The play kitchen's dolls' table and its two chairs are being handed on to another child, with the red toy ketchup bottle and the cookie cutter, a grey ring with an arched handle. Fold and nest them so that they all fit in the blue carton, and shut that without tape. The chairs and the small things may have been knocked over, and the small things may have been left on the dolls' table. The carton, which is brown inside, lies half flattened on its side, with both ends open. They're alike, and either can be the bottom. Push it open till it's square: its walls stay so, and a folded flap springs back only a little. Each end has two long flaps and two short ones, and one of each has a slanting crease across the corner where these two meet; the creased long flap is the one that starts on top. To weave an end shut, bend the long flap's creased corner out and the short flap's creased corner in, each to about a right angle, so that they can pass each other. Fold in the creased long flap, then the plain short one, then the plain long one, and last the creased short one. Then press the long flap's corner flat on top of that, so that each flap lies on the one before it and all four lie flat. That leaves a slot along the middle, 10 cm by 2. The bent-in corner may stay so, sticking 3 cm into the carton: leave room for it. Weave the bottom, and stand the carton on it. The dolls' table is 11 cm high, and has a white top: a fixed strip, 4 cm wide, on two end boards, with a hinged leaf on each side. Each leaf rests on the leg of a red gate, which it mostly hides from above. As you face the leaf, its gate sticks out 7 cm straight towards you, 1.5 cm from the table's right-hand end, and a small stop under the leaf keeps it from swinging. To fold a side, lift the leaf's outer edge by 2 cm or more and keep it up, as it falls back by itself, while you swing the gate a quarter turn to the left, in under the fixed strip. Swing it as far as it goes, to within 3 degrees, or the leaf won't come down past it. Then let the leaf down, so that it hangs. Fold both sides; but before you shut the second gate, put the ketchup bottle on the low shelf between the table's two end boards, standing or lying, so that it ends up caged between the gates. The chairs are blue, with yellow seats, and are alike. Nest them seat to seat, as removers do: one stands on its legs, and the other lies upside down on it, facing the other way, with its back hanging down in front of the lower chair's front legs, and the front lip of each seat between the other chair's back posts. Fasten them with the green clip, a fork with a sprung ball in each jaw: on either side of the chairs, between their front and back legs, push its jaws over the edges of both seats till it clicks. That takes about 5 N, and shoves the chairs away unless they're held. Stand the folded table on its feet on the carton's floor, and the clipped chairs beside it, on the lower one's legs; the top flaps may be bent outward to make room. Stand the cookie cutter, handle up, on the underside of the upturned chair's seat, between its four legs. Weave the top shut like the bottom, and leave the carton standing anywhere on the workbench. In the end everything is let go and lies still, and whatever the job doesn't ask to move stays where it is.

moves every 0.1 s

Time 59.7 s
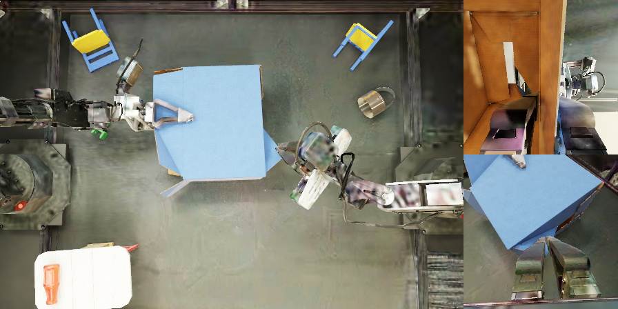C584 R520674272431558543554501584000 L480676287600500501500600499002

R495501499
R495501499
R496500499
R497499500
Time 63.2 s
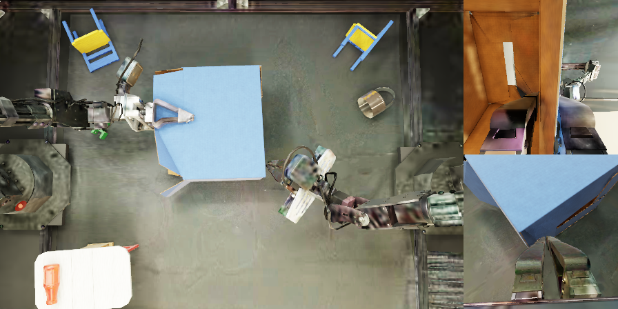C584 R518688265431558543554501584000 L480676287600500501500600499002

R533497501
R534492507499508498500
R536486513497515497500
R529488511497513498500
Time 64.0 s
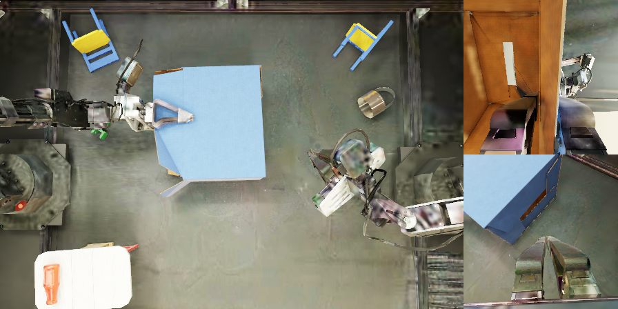C584 R537677270446562556575505566000 L480675287600500501500600499002

R526480510495516499500 L501470501507500493498
R530475512495520498500 L505465501513498498498
R532474512494521498500 L510467501517495504498
R532475512494521498500 L515470502517493508498
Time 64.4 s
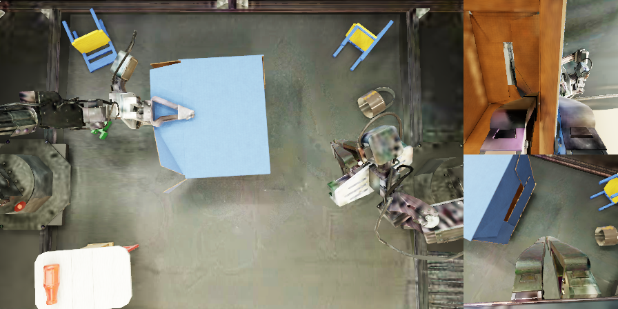C584 R547668274460566563588508547000 L482667287600501504498599513002

R532474512494521498500 L517471503516493510498
R532474514495521498500 L518471505514492512498
R532474514495521498500 L519470505513491514498
R532474514495521498500 L519471505510491515498
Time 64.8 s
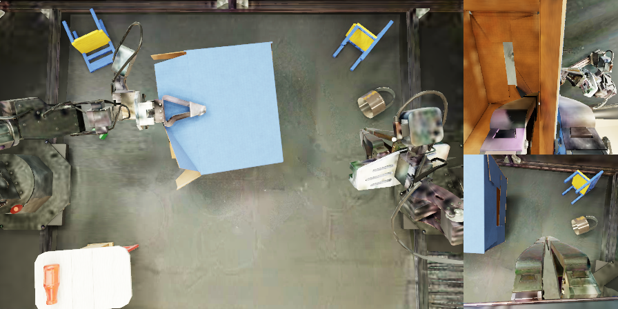C584 R558658278477571567597510523000 L488659288597518515479594528002

R531475514494521498500 L520471504508491516498
R521484510496514498500 L514478504505494510498
R510493505498507498500 L513480502502494510498
R502499501 L516478504501493513498
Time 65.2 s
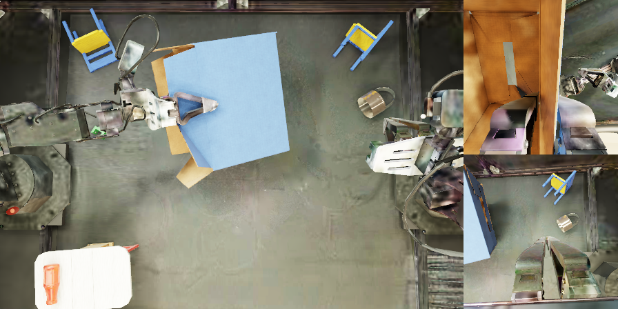C584 R565652281488574566599510507000 L493655290591534526459587529002

L518476503499493516498
L518478501497493517498
R499501502 L517483503497494518498
L517487503497495519498
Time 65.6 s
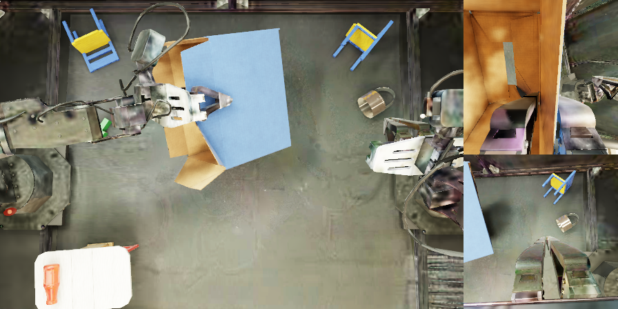C584 R565652281488574566599509507000 L498650290578555530439576521002

L516491503496495519498
L515494502495496519498
L515497502494497518498
L514500502493497518498
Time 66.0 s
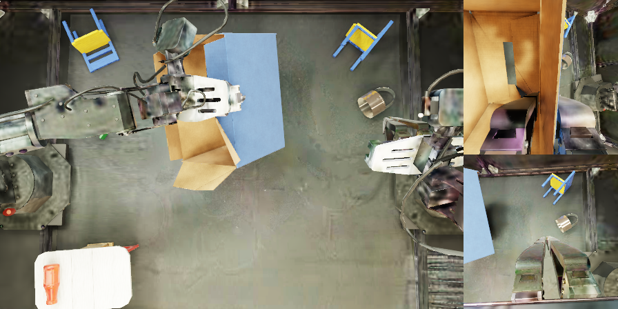C584 R565653282489574566599509507000 L503651291560574529421560511002

L513503502493498518498
L513505502493498518498
L512508502493498518498
L511510502492499518498
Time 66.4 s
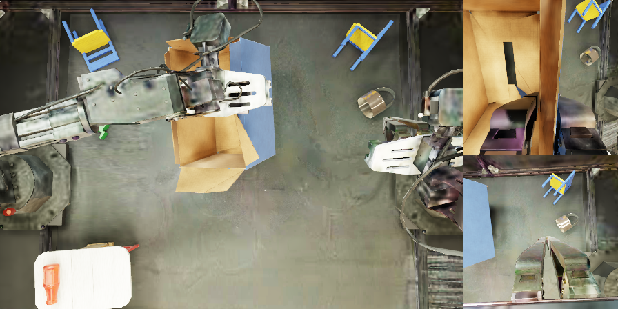C584 R565652282489574566599509507000 L507657291539589522408539504002

L511511503492500517498
L510513505491500517498
L509516507491499517498
L507518507491499517498
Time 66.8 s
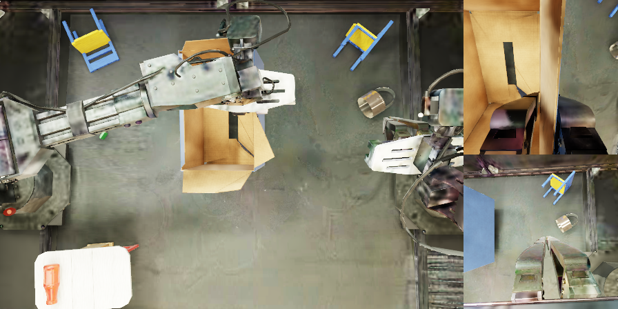C584 R565652282489574566599509507000 L510666291517598510402517501002

L506518505492500515498
L505513505494501512498
L504509506495501509498
L503504506496500506498
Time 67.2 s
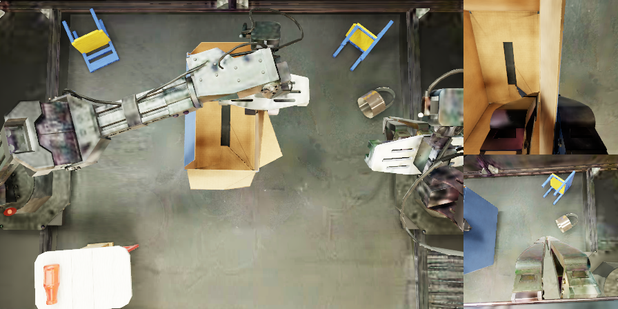C584 R565652282489574566599509507000 L512674290501600501400501502002

L501497506
L500492505
L500489506
L500489505
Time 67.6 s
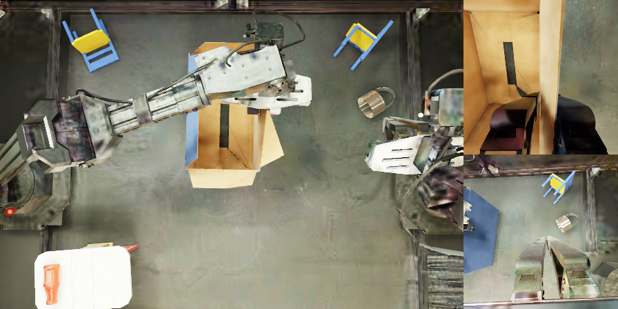C584 R565652282489574566599509507000 L513675291498600499400499502002

L499493505
L500496505
L499500505
L498500504
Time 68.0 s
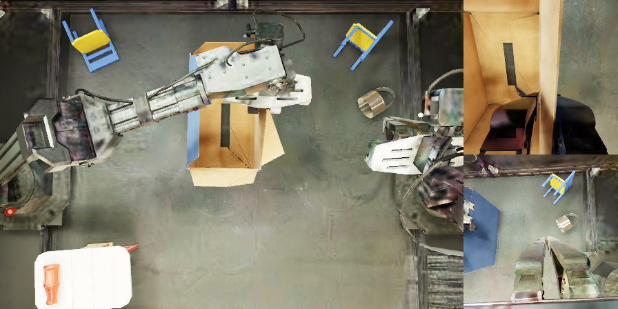C584 R565652282489574566599509507000 L513677291499600499400499501003

L498501503
L498502502
L498503502
L498502502
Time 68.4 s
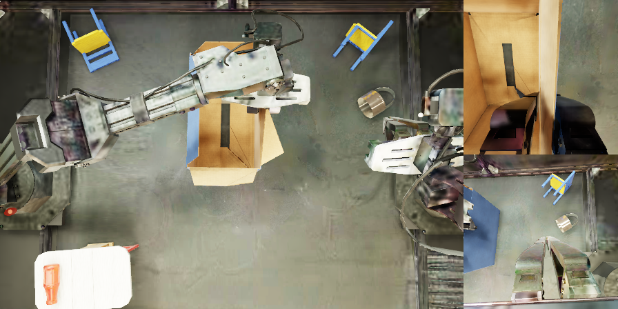C584 R565652282489574566599509507000 L513677291501600499400501501003

L498502502
L498502502
L498501502
L498502502
L498502502
L498502502
L498502502
L498502502
L498502502
L498501502
L498502502
L498502502
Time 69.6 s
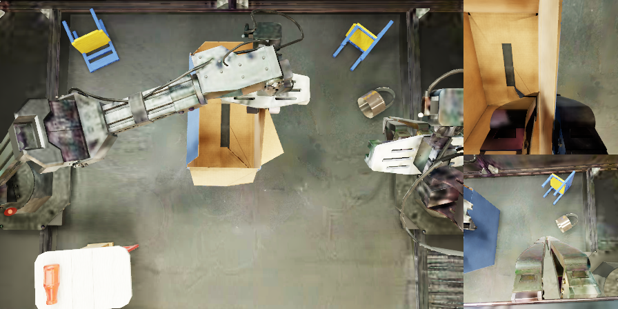C584 R565652282489574566599509507000 L513677291501600499400501501002

L498502502501500501540
L498502502501500501540
L499500502501500500535
L499499501500500500515
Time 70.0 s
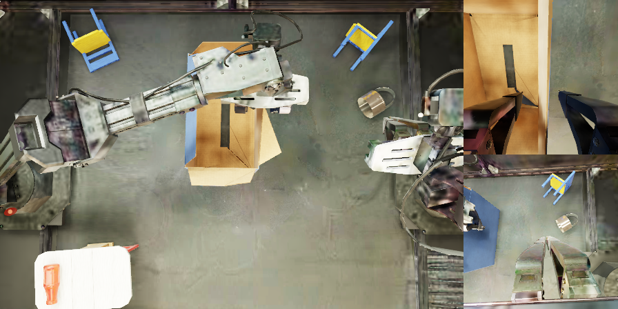C584 R565652282489574566599509507000 L513678292500600500400500501045

L500498501
L500497501
L500498501
L500498501
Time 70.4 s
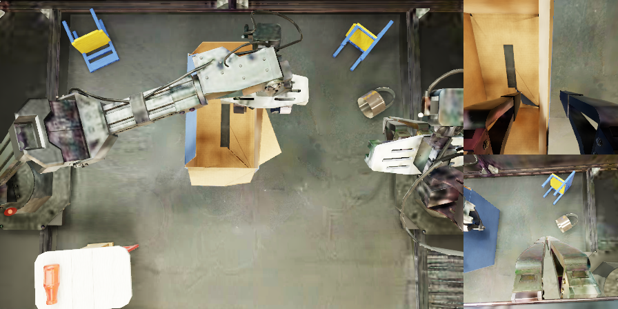C584 R565652282489574566599509507000 L512678292500600500400500501047

L501498500
L500498501
L501480500501500496500
L502463500502500492500
L502448500503500489500
L501440500504500488500
L501440501504500488500
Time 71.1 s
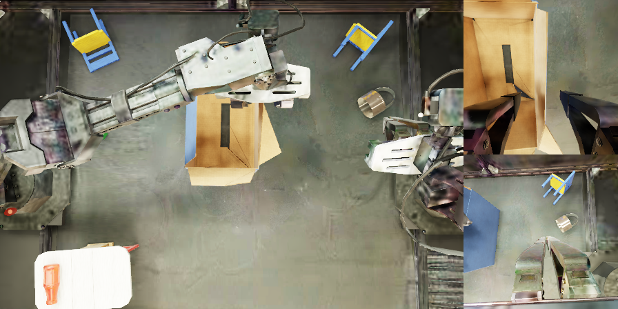C584 R565652282489574566599509507000 L513664292509600503400509502047

L500441500503500488500
L500459500502500491500
L500477499501500495500
L491491500506500503500
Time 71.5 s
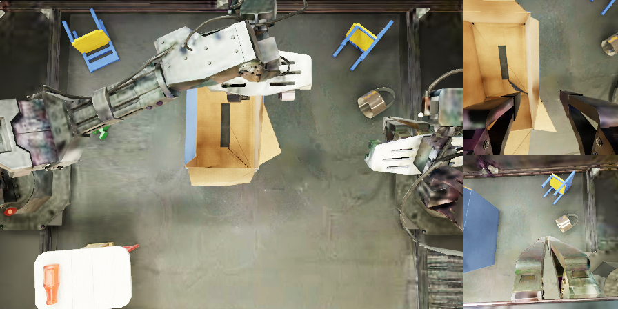C584 R565652282489574566599509507000 L513654293516599506401516502047

L482496500510501510500
L477498498513502515494
L476499494513503516494
L476501495513503516493
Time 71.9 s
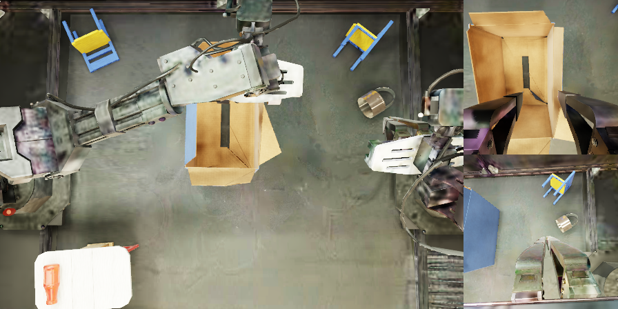C584 R565652282489574566599509507000 L505654293500598519400499504041

L475503496513502517500
L474503498514502518494
L474502497514502517500
L475501497513502516494
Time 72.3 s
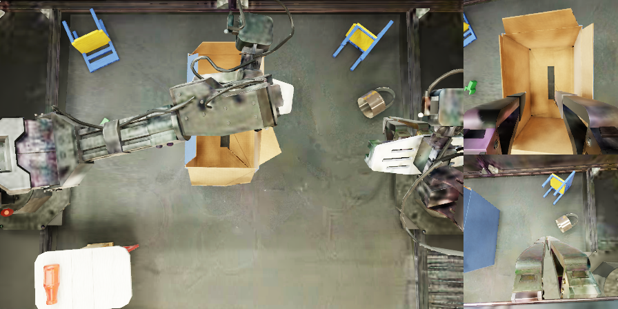C584 R565652282489574566599509507000 L497656293480592534403477504034

L478500498512502514500
L482498498510502511500
L488497498506501507500
L490497497505501506500
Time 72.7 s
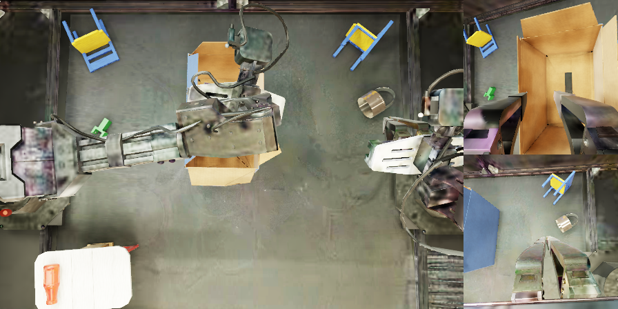C584 R565652282489574566599509507000 L492657293470585543406465504032

L489498498505501506500
L489498497506501506500
L490498497506501506500
L490498497506501506500
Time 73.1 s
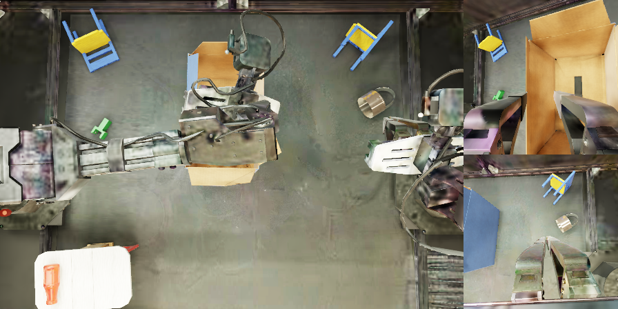C584 R565652282489574566599509507000 L489657293464580548409458502032

L491497497505501505500
L493496497503501503500
L495496497
L497496498
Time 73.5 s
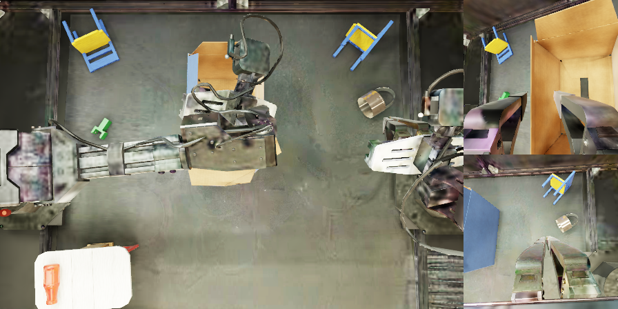C584 R565652282489574566599509507000 L487657293462578550411455501032

L498496498
L498496498
L498496498
L499498497
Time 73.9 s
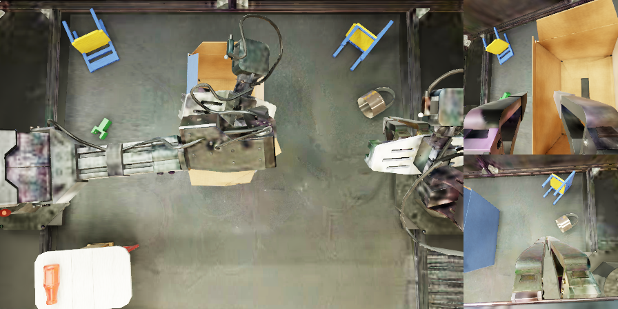C584 R565652282489574566599509507000 L487657293462577551411455501032

L499499498
hold
hold
hold
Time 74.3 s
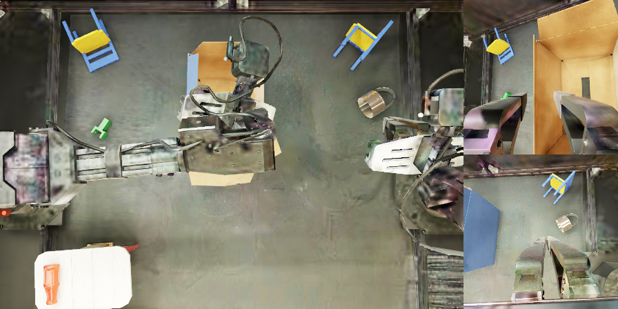C584 R565652282489574566599509507000 L487656292462577551411454502032

hold
L496508506
L490515511501499499500
L488521515500499498500
L487521517
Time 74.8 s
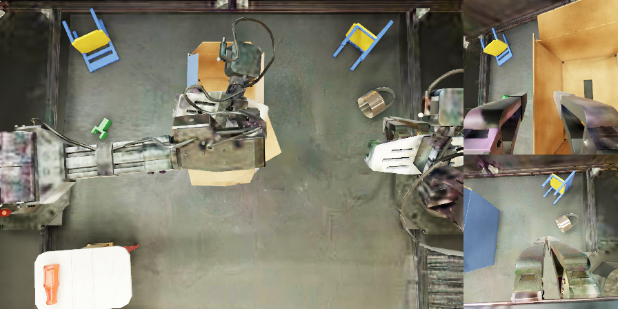C584 R565652282489574566599509507000 L484661295463577552411455502032

L490515514
L495508508
L498504503
L499502501
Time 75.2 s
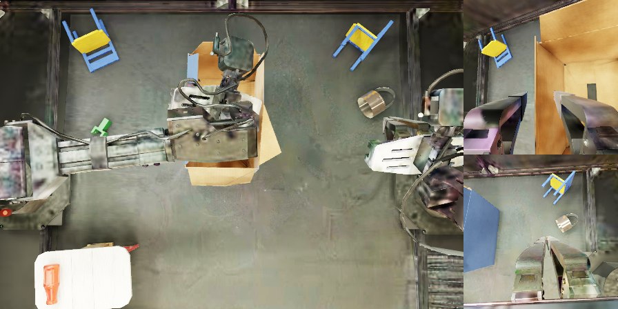C584 R565652282489574566599509507000 L482664297463577551411455502032

L500502501
L500502501500500499474
L499502502500499499474
L500501501500499499486
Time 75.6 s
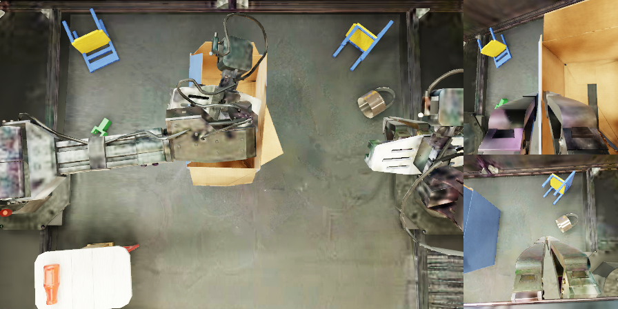C584 R565652282489574566599509507000 L482664297463577551410456502004

hold
hold
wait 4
L498500501500500492500
L496499501499501484500
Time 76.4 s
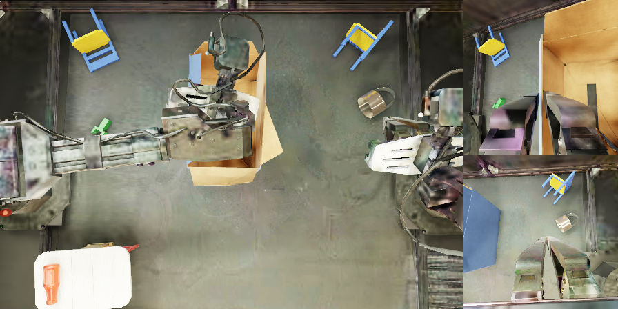C584 R565652282489574566599509507000 L482664297467579551408461501003

L495497501499501478500
L494497501499501477500
L493498500499501477500
L493499500499502477500
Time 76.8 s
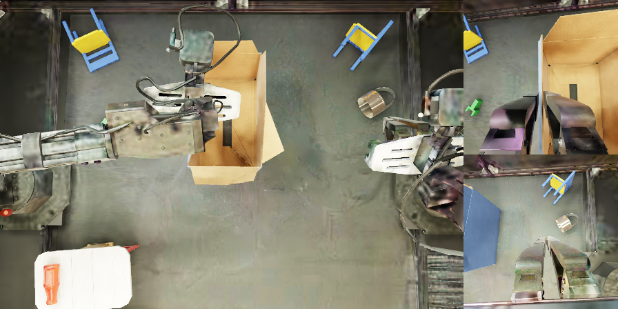C584 R565652282489574566599509507000 L480663298491586550401489502003

L493500500499502477500
L493500499500501477500
L494501499500501477500
L495502499500502477500
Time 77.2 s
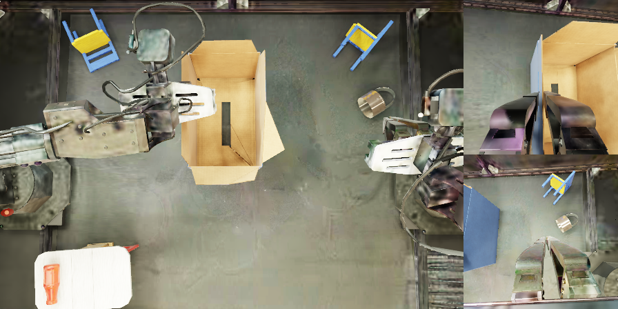C584 R565652282489574566599509507000 L477663297517585550402519501003

L495503501500502478500
L495502500500503477500
L497503500500502486500
L499502500500502494500
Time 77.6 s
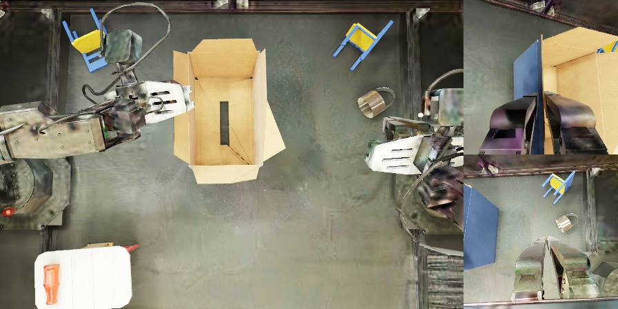C584 R565652282489574566599509507000 L475663298537579549409541502003

L501503499501502500519
L501503499501502501519
L501504499501502502511
L502505499
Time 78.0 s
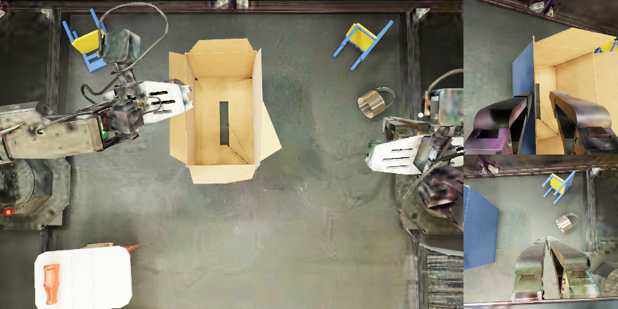C584 R565652282489574566599509507000 L475662298538578549409542502021

L501504499
L501504499
L501504499
L500503499
L500502499
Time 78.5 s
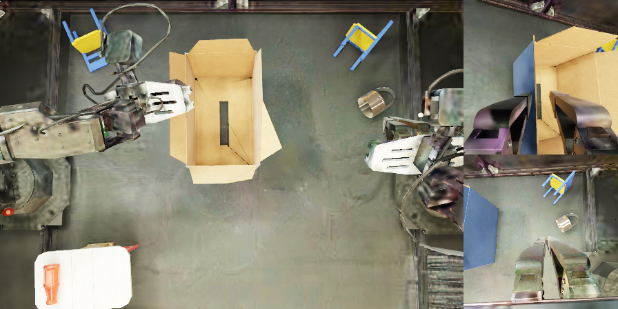C584 R565652282489574566599509507000 L475663298537579549409541503021

hold
hold
L495488492
L489475484
L487468489500504502500
